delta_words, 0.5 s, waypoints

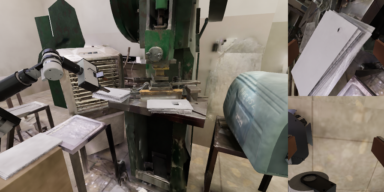R 543 203 0, 1 100 -1, 95 -1 -33, 74. L -207 206 728, 48 57 66, 26 63 -73, 74. Base. Head 19 20. Camera 358, 0 35 94, 100 0 0

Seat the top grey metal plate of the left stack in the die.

R right 0 L left 35 down 12 away 99 tipaway 26 cw 7 tipleft 19 B500500500 E499500
